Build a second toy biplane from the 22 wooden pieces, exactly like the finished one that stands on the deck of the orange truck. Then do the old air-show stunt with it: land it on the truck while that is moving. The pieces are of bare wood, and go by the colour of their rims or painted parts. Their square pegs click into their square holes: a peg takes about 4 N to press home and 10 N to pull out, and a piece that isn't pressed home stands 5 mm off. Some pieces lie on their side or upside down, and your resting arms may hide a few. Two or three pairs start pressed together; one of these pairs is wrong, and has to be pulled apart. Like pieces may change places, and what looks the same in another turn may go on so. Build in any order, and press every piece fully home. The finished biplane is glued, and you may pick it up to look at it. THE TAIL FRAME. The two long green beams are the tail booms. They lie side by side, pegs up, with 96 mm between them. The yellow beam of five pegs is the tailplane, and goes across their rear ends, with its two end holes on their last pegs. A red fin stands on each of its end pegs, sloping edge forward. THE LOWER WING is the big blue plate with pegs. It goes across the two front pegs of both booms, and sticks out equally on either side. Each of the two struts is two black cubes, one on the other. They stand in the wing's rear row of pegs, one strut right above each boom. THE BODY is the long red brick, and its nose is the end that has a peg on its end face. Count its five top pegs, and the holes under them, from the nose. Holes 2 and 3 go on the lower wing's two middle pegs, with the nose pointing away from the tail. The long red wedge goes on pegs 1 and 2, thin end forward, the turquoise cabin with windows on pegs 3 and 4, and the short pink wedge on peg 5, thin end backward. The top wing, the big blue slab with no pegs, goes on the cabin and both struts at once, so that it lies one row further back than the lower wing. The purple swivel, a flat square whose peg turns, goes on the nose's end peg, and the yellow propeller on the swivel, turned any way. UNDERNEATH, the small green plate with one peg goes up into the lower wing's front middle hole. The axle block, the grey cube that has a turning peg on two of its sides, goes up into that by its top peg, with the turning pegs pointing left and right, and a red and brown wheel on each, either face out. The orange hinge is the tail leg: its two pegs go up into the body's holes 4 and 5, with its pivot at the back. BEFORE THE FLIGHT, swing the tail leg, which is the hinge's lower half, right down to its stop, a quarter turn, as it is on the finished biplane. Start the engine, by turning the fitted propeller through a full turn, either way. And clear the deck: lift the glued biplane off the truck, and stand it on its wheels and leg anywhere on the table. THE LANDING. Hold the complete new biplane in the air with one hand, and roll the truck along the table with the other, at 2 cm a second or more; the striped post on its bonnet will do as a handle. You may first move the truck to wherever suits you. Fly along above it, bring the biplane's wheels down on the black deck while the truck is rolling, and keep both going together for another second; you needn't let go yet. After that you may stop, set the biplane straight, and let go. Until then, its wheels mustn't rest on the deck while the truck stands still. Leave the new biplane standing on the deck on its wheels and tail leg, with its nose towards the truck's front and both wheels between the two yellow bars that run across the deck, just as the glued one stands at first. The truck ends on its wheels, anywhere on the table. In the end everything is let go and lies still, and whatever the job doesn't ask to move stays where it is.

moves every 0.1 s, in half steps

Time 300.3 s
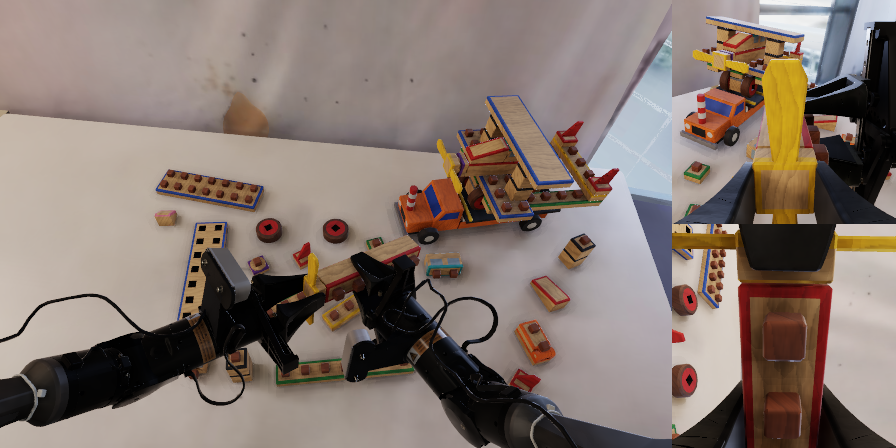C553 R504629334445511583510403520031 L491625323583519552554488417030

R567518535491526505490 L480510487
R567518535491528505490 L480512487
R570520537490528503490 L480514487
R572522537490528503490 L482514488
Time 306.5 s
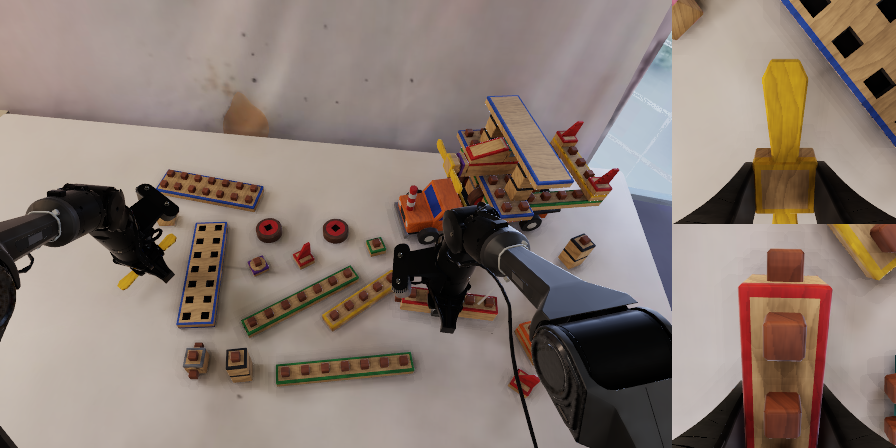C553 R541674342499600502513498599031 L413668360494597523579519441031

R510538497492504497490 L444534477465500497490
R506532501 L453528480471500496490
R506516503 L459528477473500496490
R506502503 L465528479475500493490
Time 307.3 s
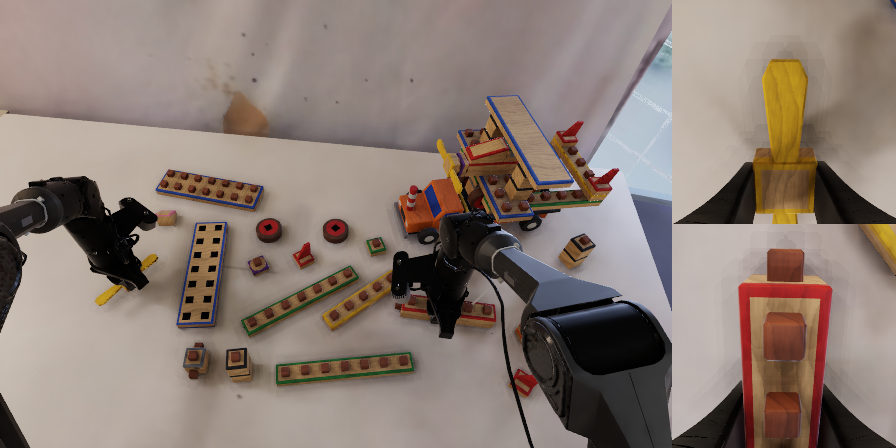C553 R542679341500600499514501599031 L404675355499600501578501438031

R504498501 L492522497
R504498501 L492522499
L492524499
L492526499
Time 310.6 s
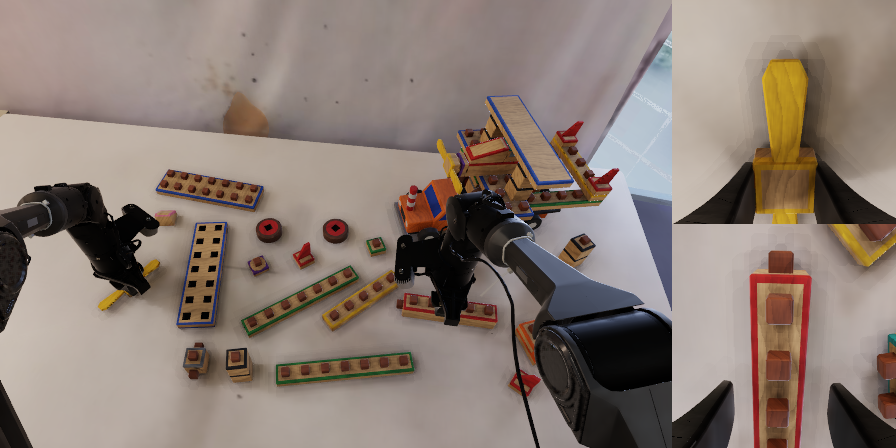C553 R542669342500600500515500599048 L403679354500600499578500438031

L494506497
L494506497
L494506497
L498502500500500500523
L502496502502500498523
L502476502502500500519
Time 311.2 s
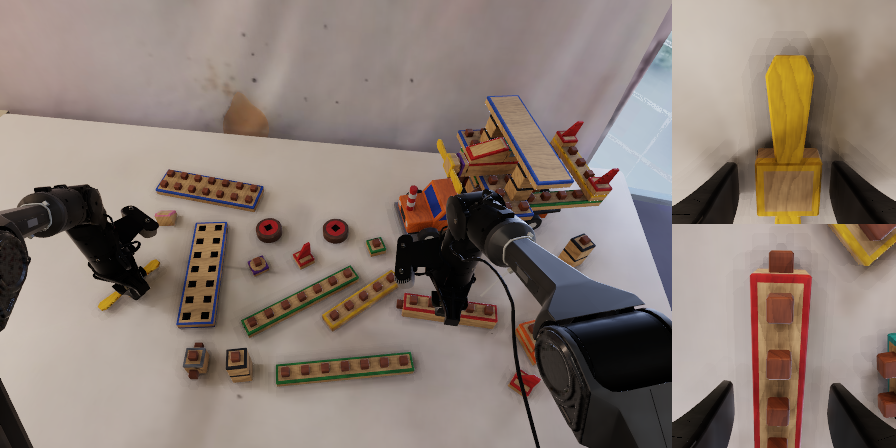C553 R542668342500600500515500599048 L403680354500600499579499438051

L505450503
L533428506
L560414510
L582424509502502498500
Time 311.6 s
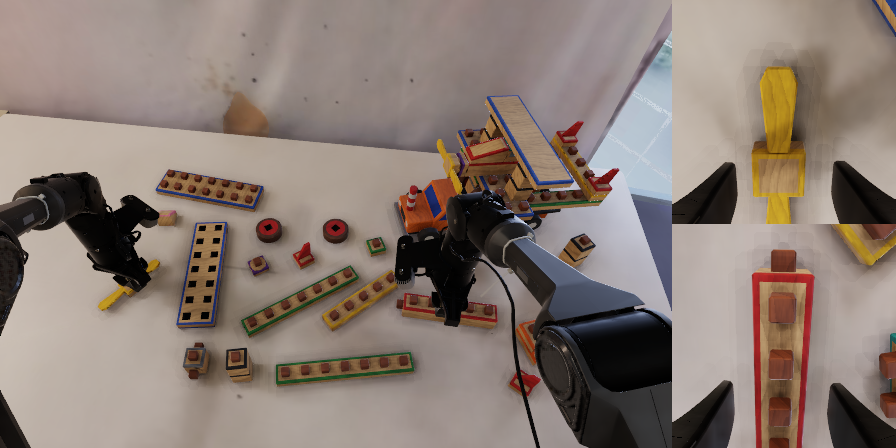C553 R542669341500600499515501599048 L407673355500600500579500439052

L594438507
L593450503
L597454499
L596456497500502500500
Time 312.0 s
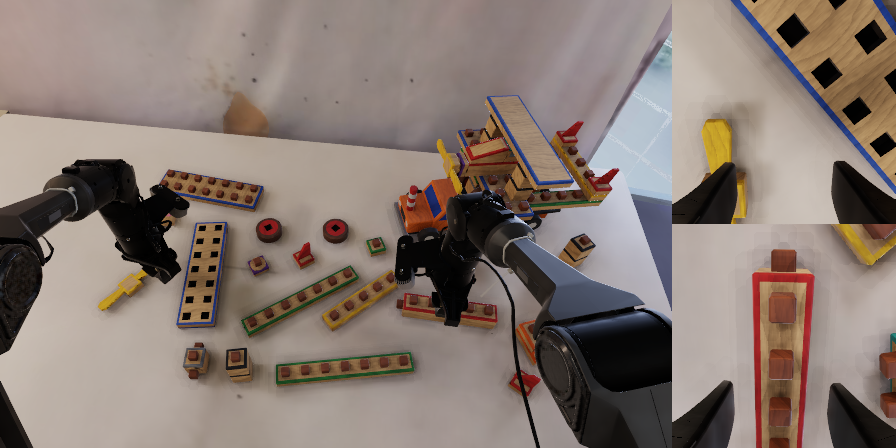C553 R542669341500600499515501599048 L421668356500600499578499438052

L596458495
L596462491500506500500
L595464485502508500500
L595466483502510500500
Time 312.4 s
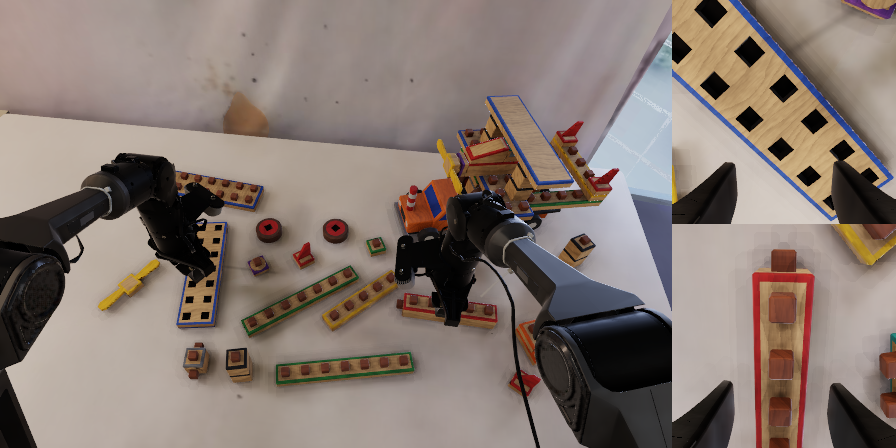C553 R542669341500600499515501599048 L435665355500600498576498435052

L594468479502514500500
L593470475502518500500
L593472473502520500500
L591476469502522500500
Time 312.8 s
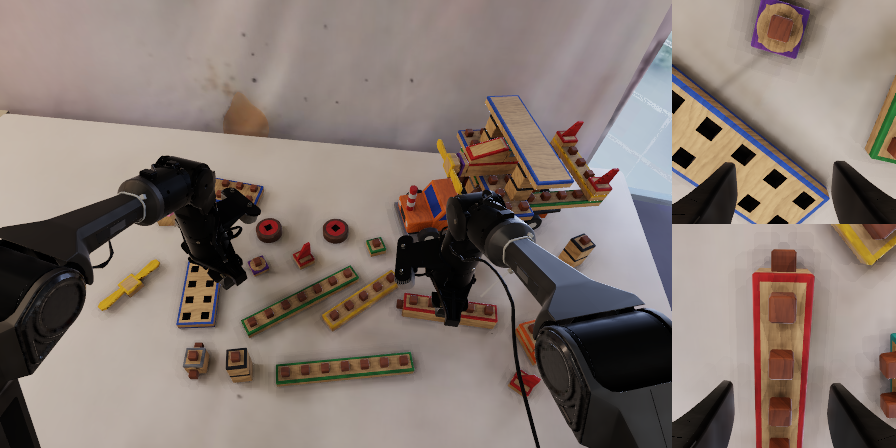C553 R542669341500600499515501599048 L450664351500600498570498428052

L590478465502524500500
L586482464502524500500
L561482473502518500500
L553484475502516500500
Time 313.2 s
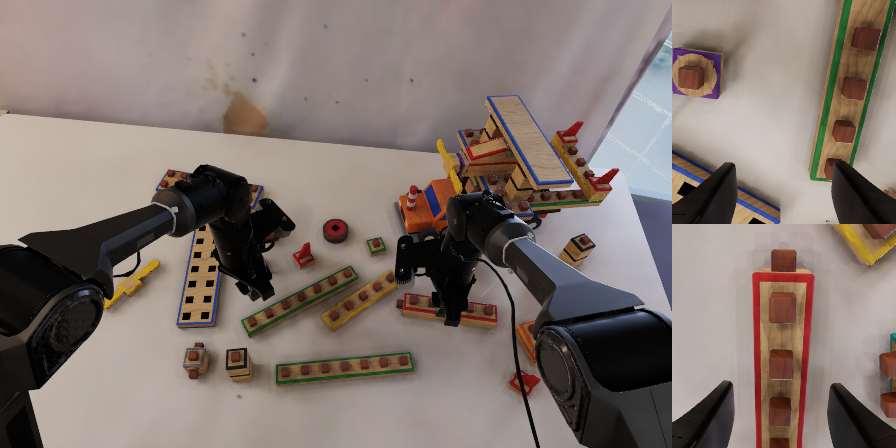C553 R542669341500600499515501599048 L461664346501600498561498420052

L549486475502516500500
L547488477502514500500
L545488478502514500500
L536488483502510500500
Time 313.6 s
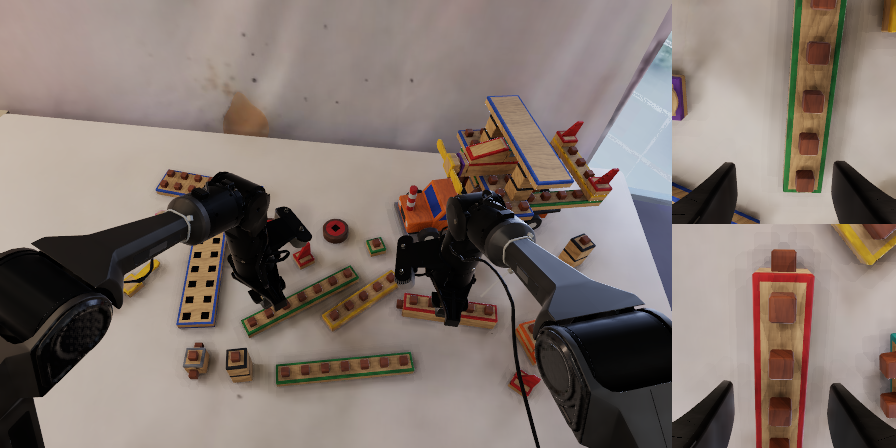C553 R542669341500600499515501599048 L467664343500600498555498416052

L529494488502508500500
L521498491502506500500
L519502493
L517504494
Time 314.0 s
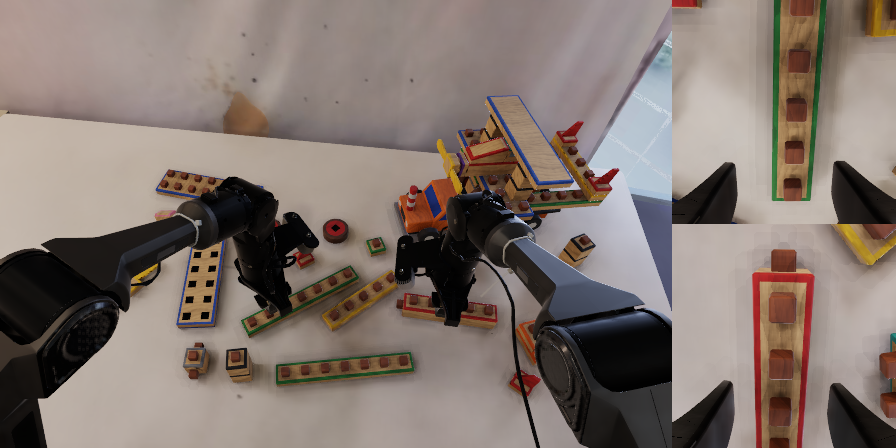C553 R542669341500600499515501599048 L469666341500600497553498415052

L517504492502504500500
L517506490
L513502492
L511496492
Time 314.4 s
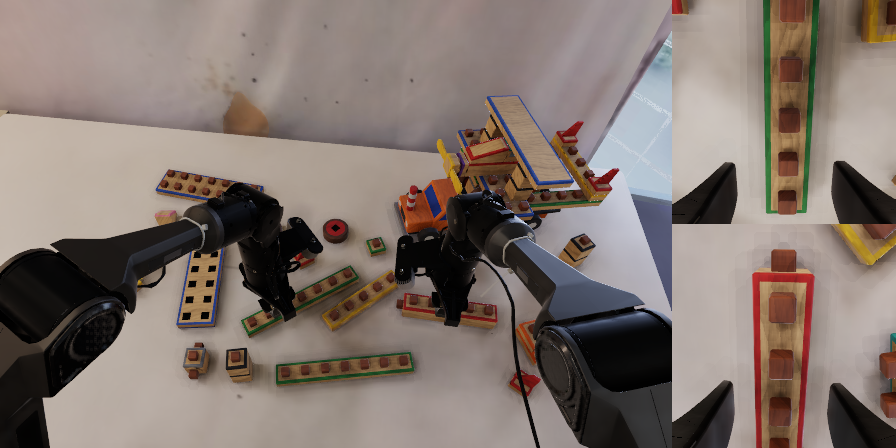C553 R542669341500600499515501599048 L471668341500600497552498415052

L507492495
L507492495
L507490495
L507490495
L507492495
L504492497
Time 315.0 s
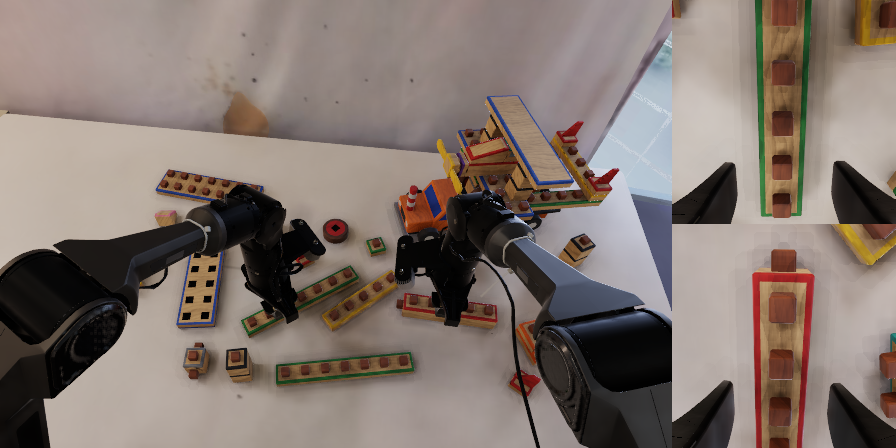C553 R542669341500600499515501599048 L472668340500600497552498414052

L500492500
L500492500
L500494502
hold
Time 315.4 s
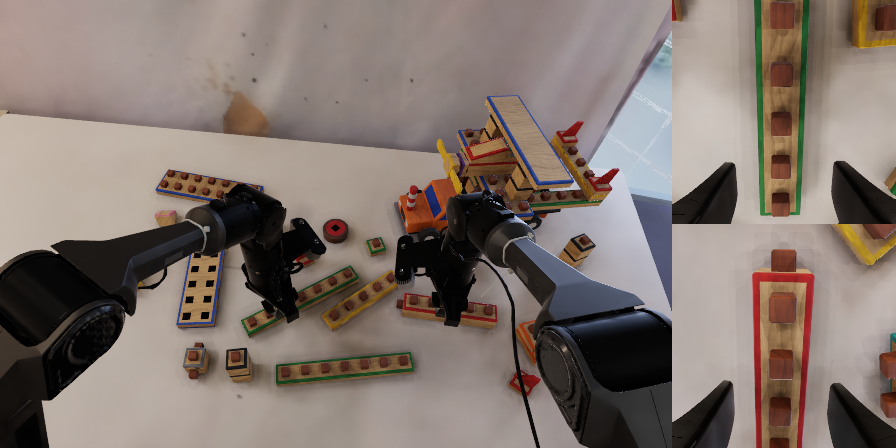C553 R542669341500600499515501599048 L472667340501600498552498414052

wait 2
L503512504502502500500
L505526507504504499500
L503538506
L502544502
L500544498
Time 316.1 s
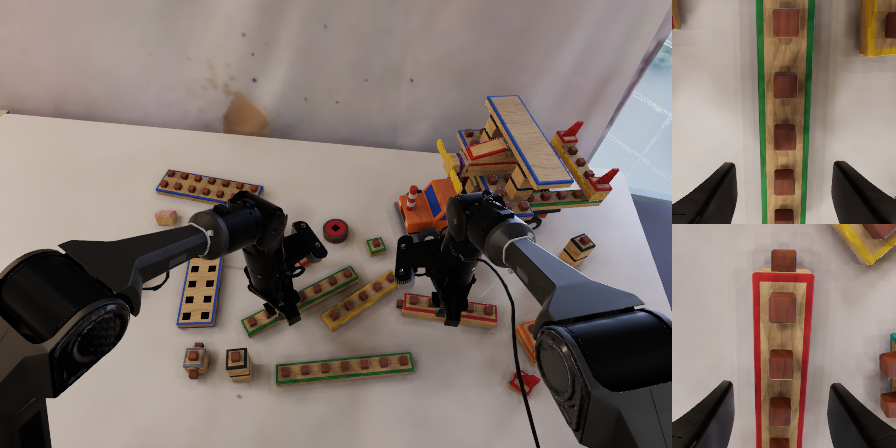C553 R542669341500600499515501599048 L472670341501600500551499414052

L498538498
L498532498
L498530498
L498530498
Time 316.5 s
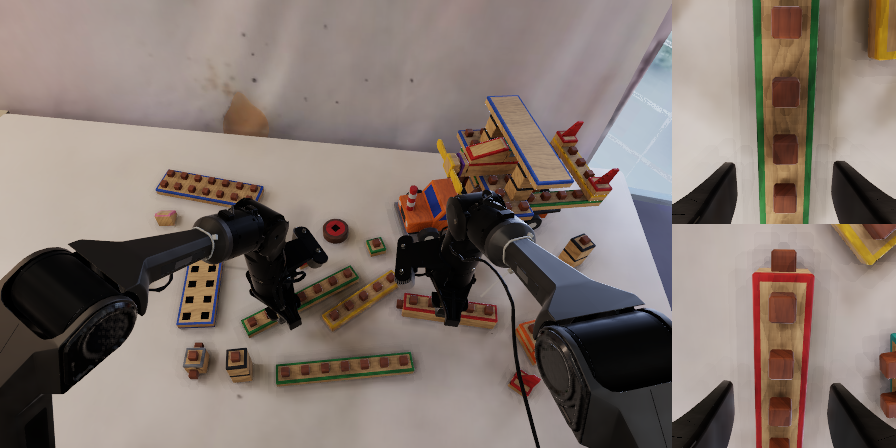C553 R542669341500600499515501599048 L473674341501600500551499414052

L497532496
L497530496
L497524496
L497518496
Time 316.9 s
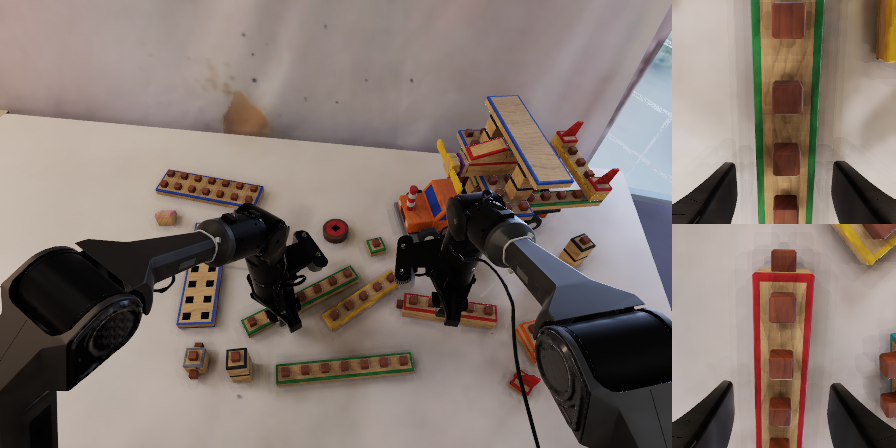C553 R542669341500600499515501599048 L472676341501600500551499414052

L497514496
L497514496
L497512496
L500508498
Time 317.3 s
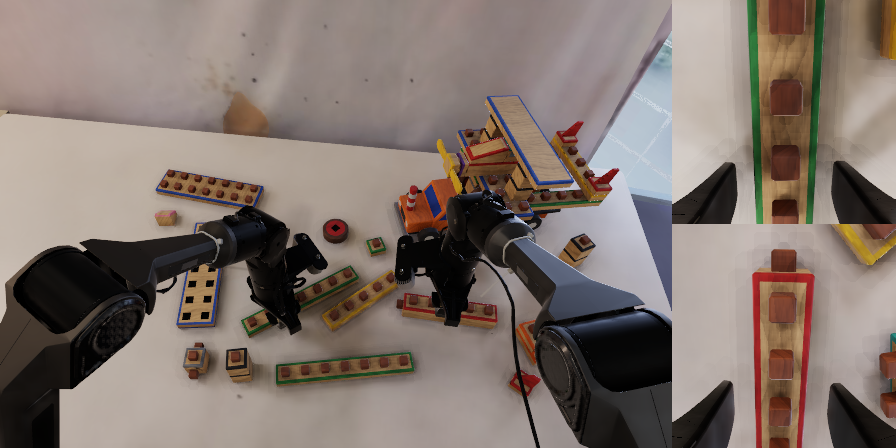C553 R542669341500600499515501599048 L472678341501600499551499414052

hold
hold
hold
hold
R510482501504502501500 L500498500500500498460
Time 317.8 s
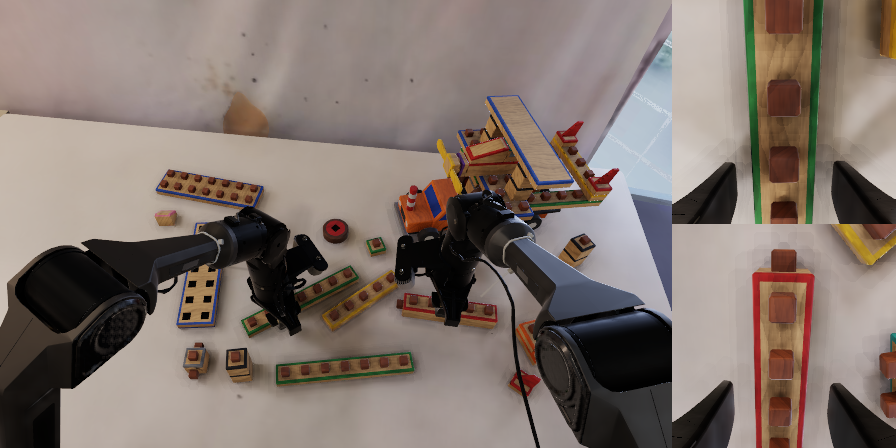C553 R542669341500600499515501599048 L472678341500600499550499414052

R522466501506506501500 L500500500500500500460
R534444501512510502500 L500500500500500500462
R542432500516512502500 L498500500500500500470
R536444497512510502500 L500500500500500500470
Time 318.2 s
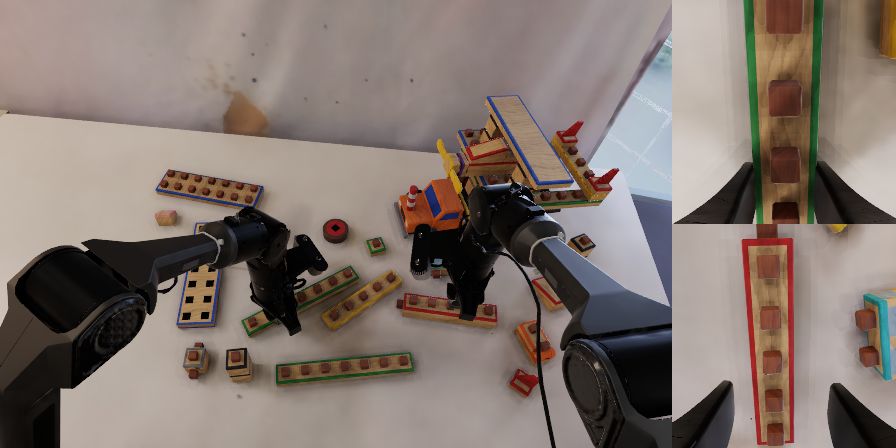C553 R547661342499600506520495598048 L472678341500600499550499413031

R539440493514510502500 L498478500500500500470
R545432490516512502500 L496456501
R545432488516512502500 L506426511505498495490
R541436488516512502500 L515400524513498492490
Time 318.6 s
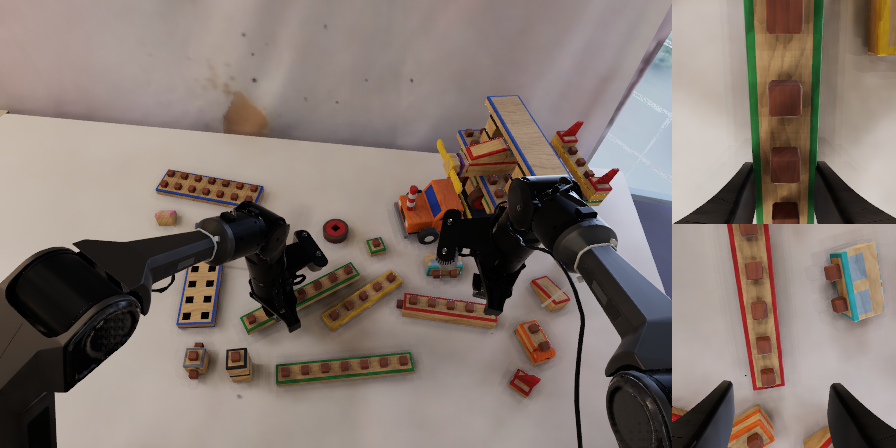C553 R555648340499599516527485595048 L473673341501600500550499413031

R525464491508508501500 L543408516516504488490
R511486494 L561426500514510488490
R502498498 L569444485513512490490
R500502498 L572460468507512493490
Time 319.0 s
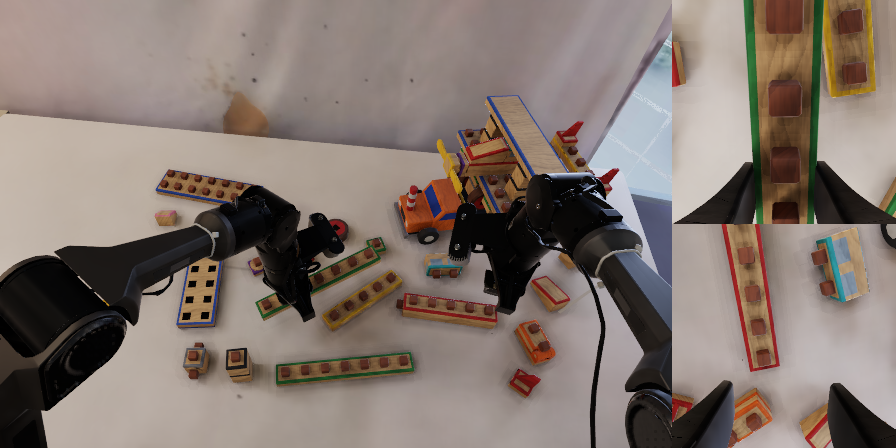C553 R557645339499598519530482594048 L482664341507600507545503411031

L571468458505512495490
L572474450505514495490
L550478465503510495490
L547480461503510495490
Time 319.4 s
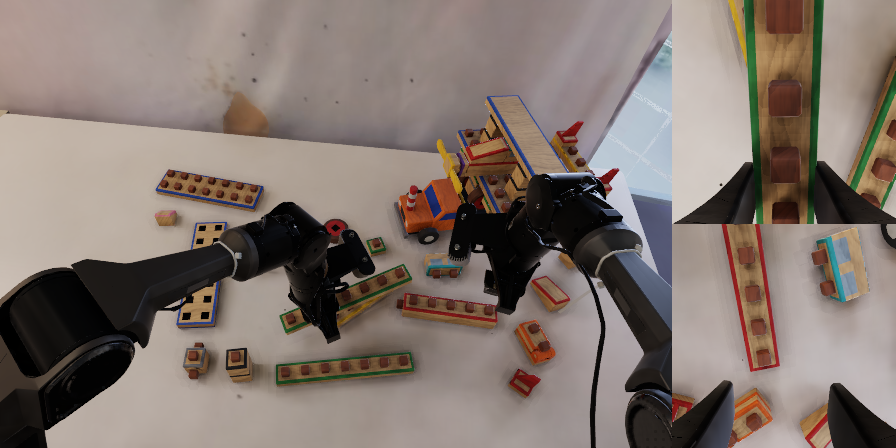C553 R557645339499598519530482594048 L492663333509599507537504407031

L550480455501510496490
L559480445501512496490
L545482458501508496490
L542484456501510496490
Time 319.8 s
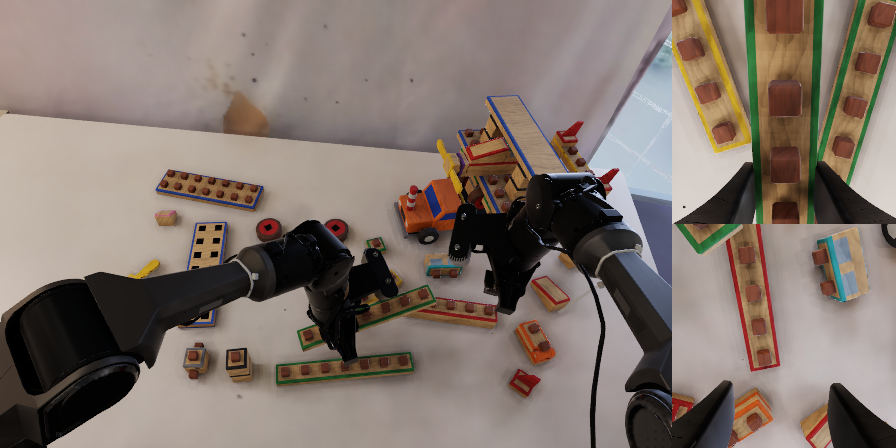C553 R557645339499598519530482594048 L499662326510599507531503405031

L543486448502510498490
L550486437502512498490
L540486452502508498490
L536486451501510496490
